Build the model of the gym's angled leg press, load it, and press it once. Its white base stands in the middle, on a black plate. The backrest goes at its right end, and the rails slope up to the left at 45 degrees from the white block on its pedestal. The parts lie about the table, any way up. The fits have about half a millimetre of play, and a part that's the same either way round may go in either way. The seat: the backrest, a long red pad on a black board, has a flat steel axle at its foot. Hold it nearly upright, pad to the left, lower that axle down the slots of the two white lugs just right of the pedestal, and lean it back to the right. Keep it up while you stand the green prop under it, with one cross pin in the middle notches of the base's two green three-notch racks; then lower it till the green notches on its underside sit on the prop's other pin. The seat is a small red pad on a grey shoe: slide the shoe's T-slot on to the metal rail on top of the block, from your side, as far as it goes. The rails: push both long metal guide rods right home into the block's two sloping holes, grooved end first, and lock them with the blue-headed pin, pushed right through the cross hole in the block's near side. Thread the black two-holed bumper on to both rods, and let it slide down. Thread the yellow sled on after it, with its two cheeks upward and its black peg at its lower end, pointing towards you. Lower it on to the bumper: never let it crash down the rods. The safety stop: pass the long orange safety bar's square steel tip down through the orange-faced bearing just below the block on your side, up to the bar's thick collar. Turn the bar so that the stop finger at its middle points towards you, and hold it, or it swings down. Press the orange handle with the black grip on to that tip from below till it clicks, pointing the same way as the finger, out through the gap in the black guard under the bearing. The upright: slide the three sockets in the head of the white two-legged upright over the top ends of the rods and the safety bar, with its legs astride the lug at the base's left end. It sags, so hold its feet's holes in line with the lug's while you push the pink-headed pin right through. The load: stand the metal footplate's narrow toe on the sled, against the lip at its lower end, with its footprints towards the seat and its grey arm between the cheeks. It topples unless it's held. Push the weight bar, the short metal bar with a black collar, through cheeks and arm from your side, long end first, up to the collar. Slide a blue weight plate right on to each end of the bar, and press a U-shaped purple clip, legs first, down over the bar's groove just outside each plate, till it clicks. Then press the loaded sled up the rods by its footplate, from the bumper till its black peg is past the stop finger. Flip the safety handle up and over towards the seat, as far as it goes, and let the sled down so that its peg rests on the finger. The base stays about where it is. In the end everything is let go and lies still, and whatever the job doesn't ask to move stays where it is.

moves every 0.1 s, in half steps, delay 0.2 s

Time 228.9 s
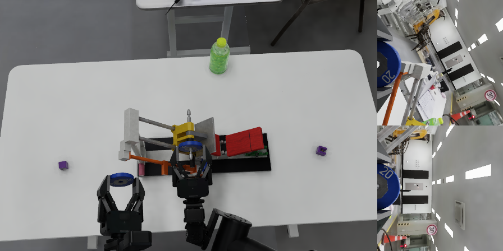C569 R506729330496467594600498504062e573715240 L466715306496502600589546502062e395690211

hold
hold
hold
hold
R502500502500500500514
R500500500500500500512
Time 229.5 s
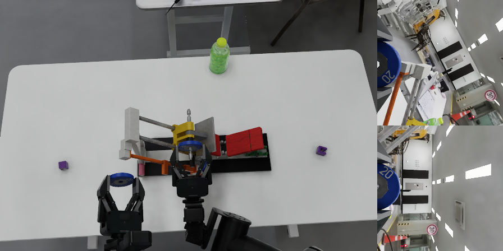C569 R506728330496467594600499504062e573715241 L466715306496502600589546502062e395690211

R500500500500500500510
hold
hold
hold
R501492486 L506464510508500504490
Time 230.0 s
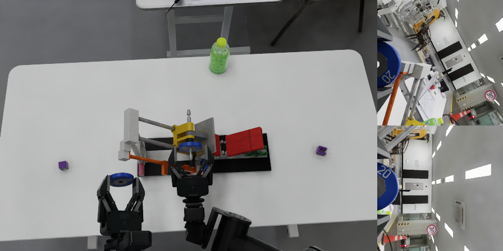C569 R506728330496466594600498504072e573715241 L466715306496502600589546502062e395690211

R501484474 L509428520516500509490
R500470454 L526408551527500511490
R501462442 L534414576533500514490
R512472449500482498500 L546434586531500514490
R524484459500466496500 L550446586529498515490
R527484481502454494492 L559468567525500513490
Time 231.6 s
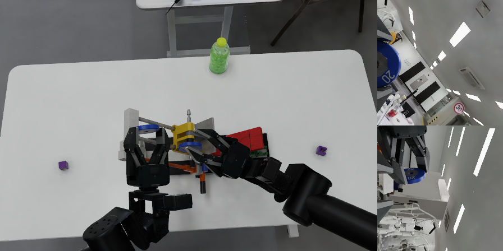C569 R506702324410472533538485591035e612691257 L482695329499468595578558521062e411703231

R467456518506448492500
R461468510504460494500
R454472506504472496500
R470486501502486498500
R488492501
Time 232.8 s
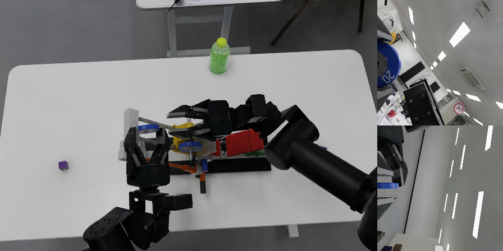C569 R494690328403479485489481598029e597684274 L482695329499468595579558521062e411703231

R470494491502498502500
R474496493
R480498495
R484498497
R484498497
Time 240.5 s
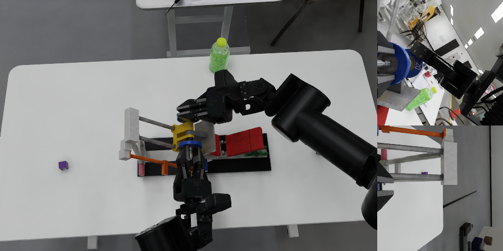C569 R499723349409541498498500600010e595672282 L506731327497500600587550502029e434715230

R501502486
R499502486
R498502490
R498502490
R498502492
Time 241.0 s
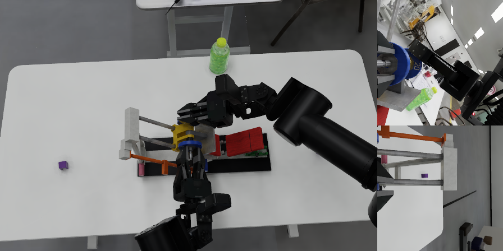C569 R499723346409541498498500600010e598671281 L506731327497501600587550502029e434715230

R498502492
R498502492
R498502492
R498502492
R498502492
R498502492
R498502492
R498502492
R498502492
R498502492
R498502494500498500514
R498500496500498500512
R500502498500498500510
hold
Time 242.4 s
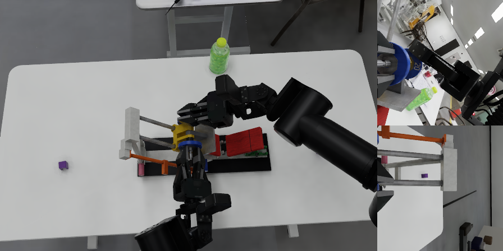C569 R499723346409541499498499600011e598671281 L506731327497501600587550502029e434715230

hold
hold
hold
R512492501 L501498486
R526486501 L501498470
R550476504 L505498444
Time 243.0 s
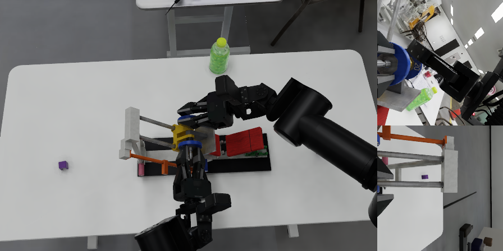C569 R500723345409541497497499600021e599671281 L506731327497501600586550502029e434715230

R564468505 L510502422
R544476506 L506504424496512510500
R516488505 L503504436491522522500
R498494500 L488502455486532533500
R500496500 L482500465486538539500
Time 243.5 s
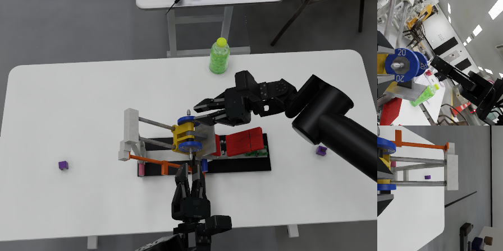C569 R510719346409542498497499600021e605669278 L505731314501502600583556498029e428713226

L459498476486542545500
L449500480484544549500
L432498489484544551505
L426500494486544549505
L414504502486544551506
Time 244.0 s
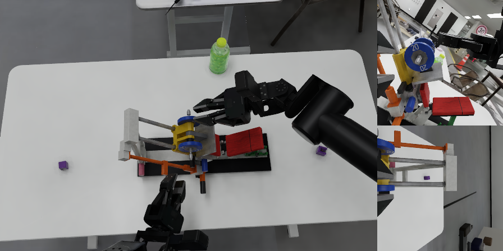C569 R509719345409542498497499600021e605668278 L497733308527521594554578467029e407700231

L406510503484544551500
L397510511486542551505
L389516517486542551500
L381522522483542553505
L377524526483540553500
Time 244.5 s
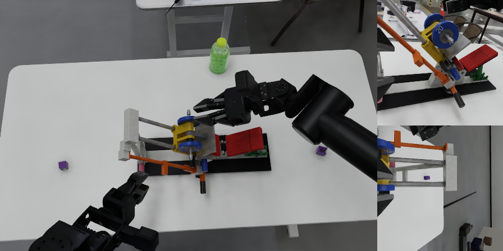C569 R510719345409542498497499600021e605668278 L474736308547554570491582443036e385667231

L376524534486540551505
L376526538486540551500
L376532544486540551500
L384536544484542549500
L390542549484542549500
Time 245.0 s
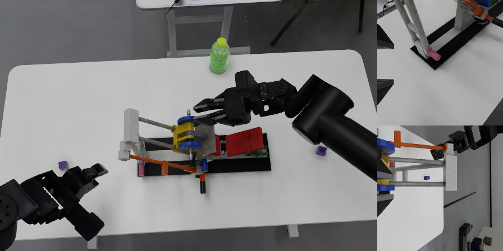C569 R510719345409542498497499600021e605668278 L443744314535583543435554447042e383656229

L395548553484542549500
L416552550484538545500
L430554543486534541500
L454556532489524527500
L475560527491516516500
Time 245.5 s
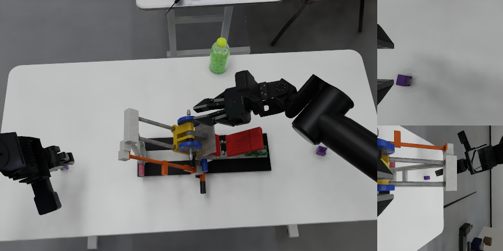C569 R510719345409542498497499600021e605668278 L416756326506597522405512472043e390660248

L492540510494510508500
L506518496
L508506492
L508506494
L508506494
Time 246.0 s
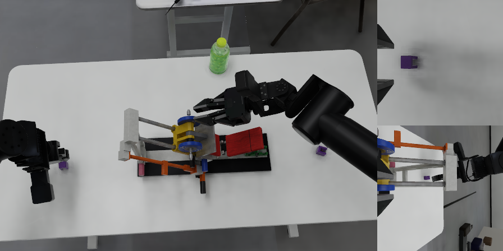C569 R510719345409542498497499600021e605668278 L410763331496598518402500481043e398663259

L508508492
L506506494
L504504496
L504502498
hold
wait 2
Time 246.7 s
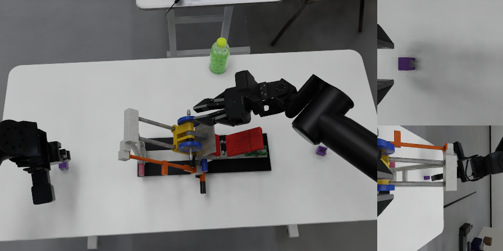C569 R510719345409542498497499600021e605668278 L410764331497599517402500482043e399663259

L500524502
L500546506
L496550504
L496540504
L496530506
L496524506
L496512504502498502460
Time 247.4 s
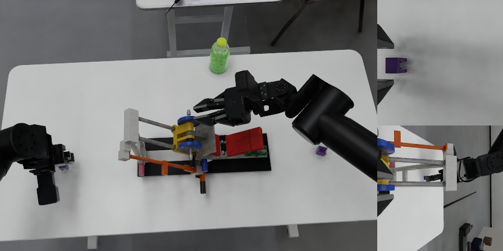C569 R510719345409542498497499600021e605668278 L411773332498599517402501482043e403667262

L496504502502498502460
L496500498500498502468
L492498500500498502479
L492498500500498502479
L492498500500500502479
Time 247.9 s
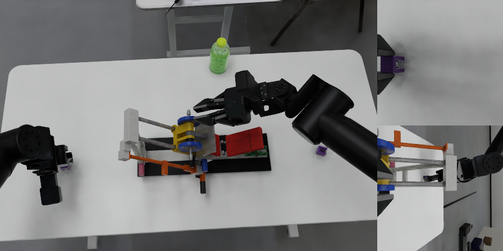C569 R510719345409542498497499600021e605668278 L411776332498598517402501482022e404668263

L496488498
L498478498
L502452494
L504432492
L502450498
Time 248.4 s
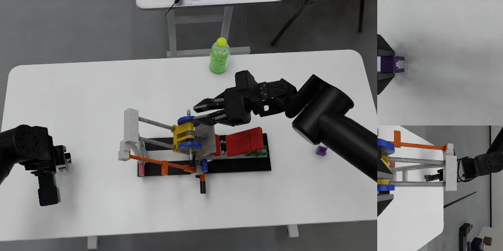C569 R510719345409542498497499600021e605668278 L410774331497599517402500482022e403668262

L500480504
hold
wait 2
R537494486498504490500 L496462502
R571490473495508478500 L494424502
R604502465495510470500 L497394520502500496490
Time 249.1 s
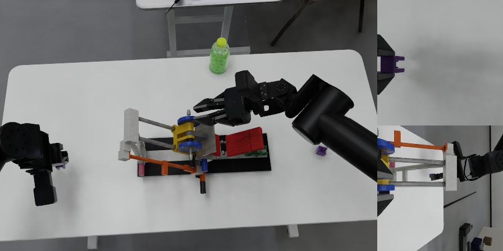C569 R510719345410543498498500600021e607667277 L411765330497599517402500482022e399663259

R610516457496510468500 L503388528502502492490
R624536456496512468508 L528386545504504490490
R630542460496510468508 L547390556505504488490
R636550466494510468510 L581404566505508488490
R635552474494510468506 L593416569505506488490
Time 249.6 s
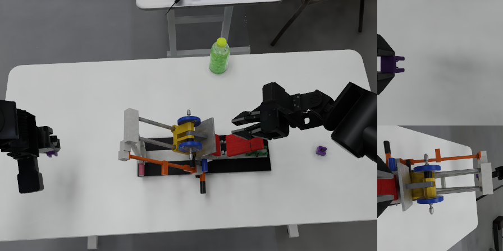C569 R537723336424564504508503600025e624657266 L414741334503599516401505484022e397654259

R635556480495512470509 L607430563503506488490
R633560484495512470506 L609440561502506490490
R635564488493512470509 L615450556502506490490
R634566496493512470506 L620454554502506490490
R634570506494512468505 L622462548502506492490
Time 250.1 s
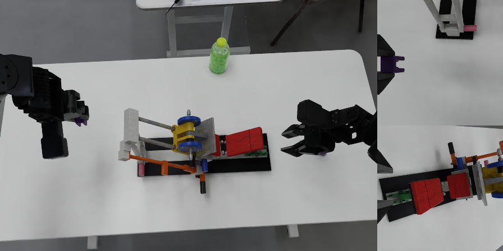C569 R568735331443582507517503598037e633653256 L436724348513598517402515489022e408649271

R630574510492512466500 L628468542502506492490
R609576519492512466500 L631480532502504492490
R589574526494512466500e470530537 L631488526502504492490
R553574527495510472500e464538542 L630504510500506492490
R523572525495508480500 L630514498500504494490
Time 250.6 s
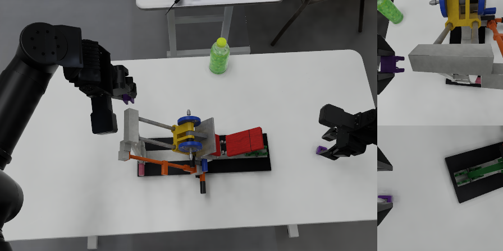C569 R600751334469595507528502596043e632655257 L467715359522596519403524494022e427647282

R503546512496502490500 L611530481
R502518502 L598538467
R504504498 L572542459
R502504498 L558540459
L529524475
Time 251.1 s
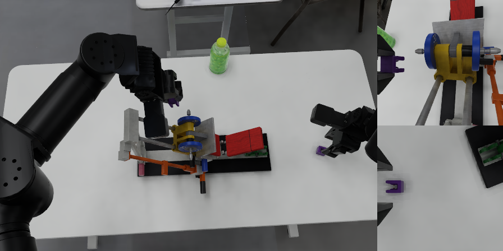C569 R607764339484598506533500594043e625661264 L498720357526595519404527496022e438651285

L508508490
hold
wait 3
L502508500
L502514500
L504514498
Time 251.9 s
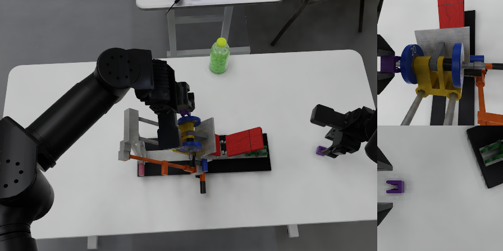C569 R607764339484599506533500594043e625661264 L503724353526595518404527496022e437654285

L506512498
L508512498
L508514498
L508514498
L508514500
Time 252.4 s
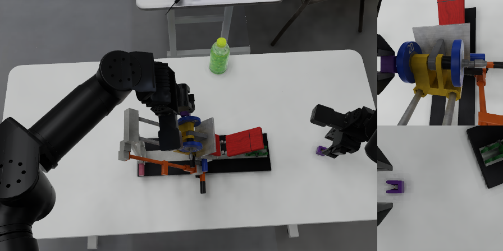C569 R607764339484599506533500594043e625661264 L503726353526595519404527496022e438655285

L508514500
L504512500
L502508500
L502504498
L502504498
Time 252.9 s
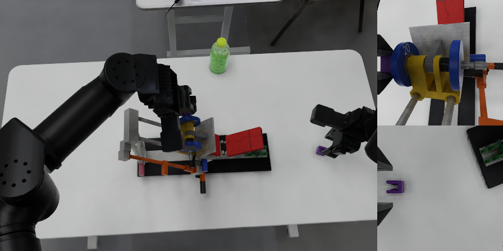C569 R607764339484599506533500594043e625661264 L504729353526595519404527496022e439656285

L502504498
hold
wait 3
L502504500
L504508500
L504512500
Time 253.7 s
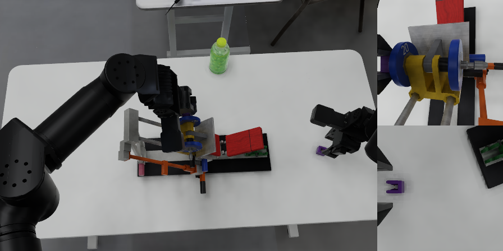C569 R607764339484599506533500594043e625661264 L504729353526595518404527496022e439656285

L504512500
L502512500
L502512500
L502508500
L500506498
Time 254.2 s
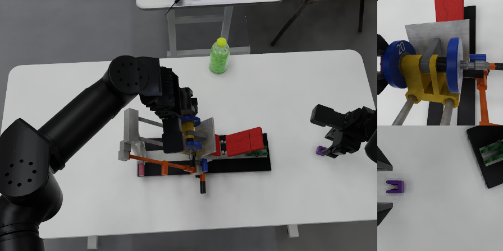C569 R607764339484599506533500594043e625661264 L505731353527595519404528496022e440657285

L500506496
L500506496
L500506496
L500506496
L500506496
L500506496
L500506496
L500506496
L500506496
L500506496
L500506496
L500504498500502500514
L500502498500500500512
L500502498500500500510
hold
